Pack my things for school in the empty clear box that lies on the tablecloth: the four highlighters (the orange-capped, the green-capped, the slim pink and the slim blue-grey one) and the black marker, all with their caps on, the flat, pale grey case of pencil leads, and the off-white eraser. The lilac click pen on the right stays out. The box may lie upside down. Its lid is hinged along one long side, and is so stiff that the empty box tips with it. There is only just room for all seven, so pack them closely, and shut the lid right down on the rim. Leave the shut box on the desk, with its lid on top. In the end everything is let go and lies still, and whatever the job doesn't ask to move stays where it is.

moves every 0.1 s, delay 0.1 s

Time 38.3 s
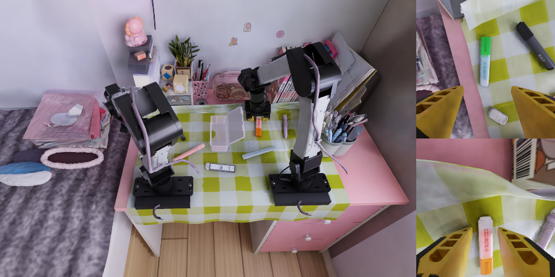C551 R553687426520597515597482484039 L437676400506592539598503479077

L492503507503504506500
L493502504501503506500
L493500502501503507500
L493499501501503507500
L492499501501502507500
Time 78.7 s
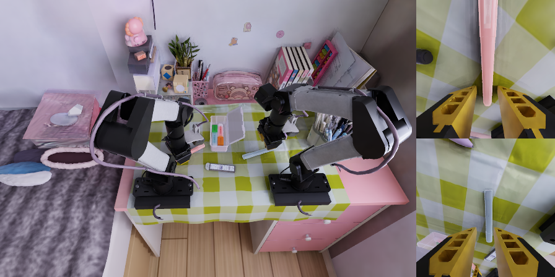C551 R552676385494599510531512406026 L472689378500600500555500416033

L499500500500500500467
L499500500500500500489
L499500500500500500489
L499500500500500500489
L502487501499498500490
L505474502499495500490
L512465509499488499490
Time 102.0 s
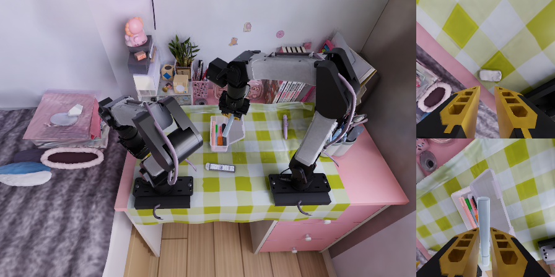C551 R520658402501597524594507467012 L438677376502598518573510432022

R471505519507482499490 L501498504503502498500
R480501514505486499490 L501499503
R485501511505488499490 L500499502
R486501510505489500490 L499499501
R487504509504489500490
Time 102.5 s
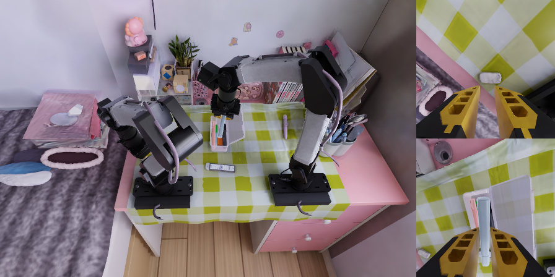C551 R512663407497596529598508483012 L439677377505598520571511431022

R491507507503490499490
R494508504502491498490
R497509502502493497490
R497510502501493497490
R496510502501493497490
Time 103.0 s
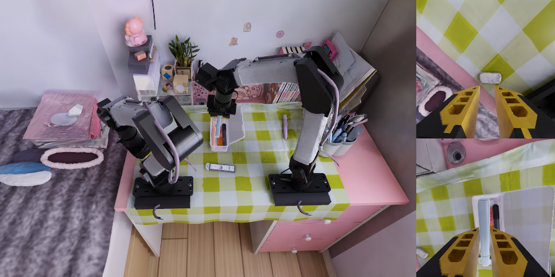C551 R509665409494595532599509492012 L439677377505598520571511431022

R497509502501494497490
R499506501501495498490
R499504500501496498490
R500502500501497498490
hold
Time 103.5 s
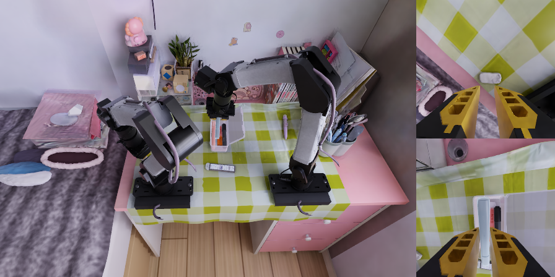C551 R508667409494594532600508496012 L439677377505598520571511431022

hold
hold
hold
hold
hold
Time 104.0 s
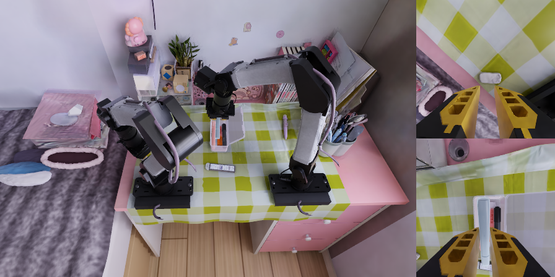C551 R508667409495594533600507497012 L439677377505598520571511431022

hold
hold
R499509500497500500490 L500508501500499500540
R499516500495500499490 L500516501499499500540
R500520500494500498490 L504522497498498498525
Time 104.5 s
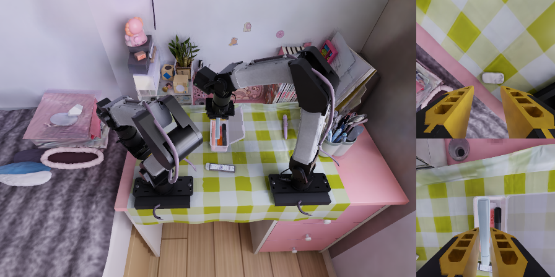C551 R508669410496595532600505498012 L436677380502597523571515431060

R500514499495500499490 L510523491496498496507
R500511499496500500490 L512521490494499494500
R500509500496500500490 L510519492493499493500
R500510500496501499490 L510519492493499493500
R500510500496501499490 L509517493494499494500
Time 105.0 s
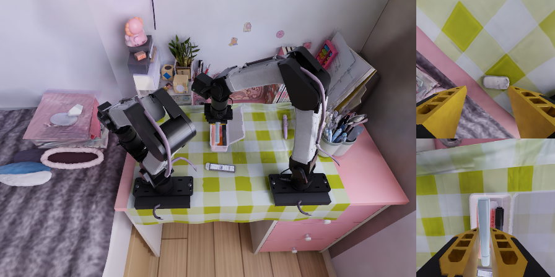C551 R508675409499596528600501499012 L437683379506598519573509432067

R500508501497501500490 L509516493494500495500
R499506502497501500490 L510516492494500494500
R499506502497501501490 L510515492494500494500
R499504502 L510512493495500496500
R498500502 L509509494496500497500
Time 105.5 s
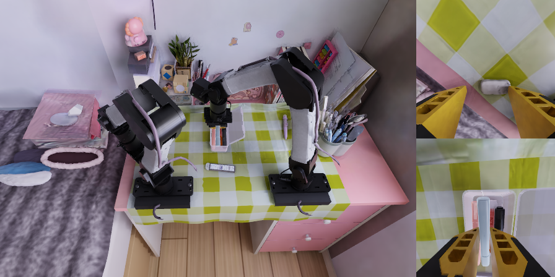C551 R508679408502597525600499499012 L437686379510598515574503432067

R499498503 L509509494497500497500
R499498503 L509508494497501497500
R499498503 L509508494497501497500
R499498503 L509508494497501497500
R499498503 L509508494497501497500
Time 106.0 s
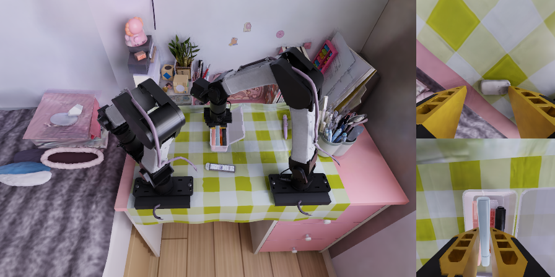C551 R508679408501597524600499499012 L437686379510598515574503433067

R498498502 L509508494497501497500
R498498502 L509508494497501497500
R498498502 L509508494497501497500
R498498502 L509508494497501498500
R498498502 L509508494497501498500
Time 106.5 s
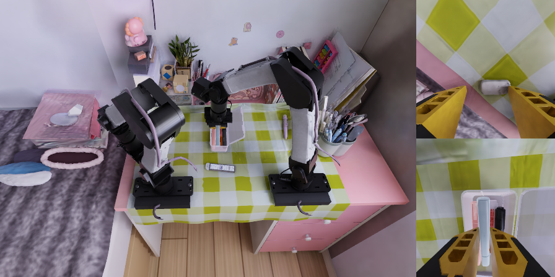C551 R508679409500597523600500498012 L437687379510598515574503433067

R498498502 L509508494497501497500
R498498502 L509508494497501497500
R499498501 L509508494497501497500
L509508494497501498500
L509508494497501498500
L509508494497501497500
R500500500500500500514 L509508494497501497460
R500500500500500500506 L509508494497501498460
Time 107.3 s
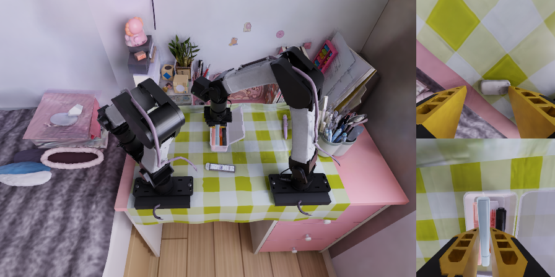C551 R508679409500597524600501498014 L438687377513598512574499433047

L504507499500501500460
L504507499500502501470
L506507496499501500485
L505507497
L506507497
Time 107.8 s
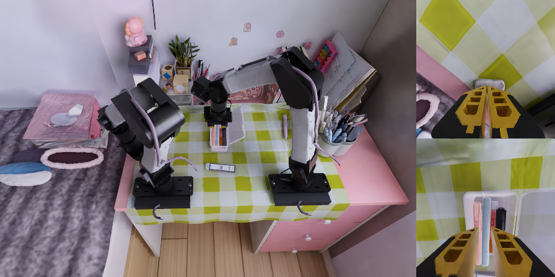C551 R508679409500597524600501498018 L438686378512598513574499433000

L506507497
R500487500502500502500 L506507497
R499474500505500505500 L506507497
R500460498505498506500 L506507497
R501448496505495506500 L506507497
R499456497504495505500 L506507497
R499465492504487503500 L506507497
R502472484502480501500 L506507497
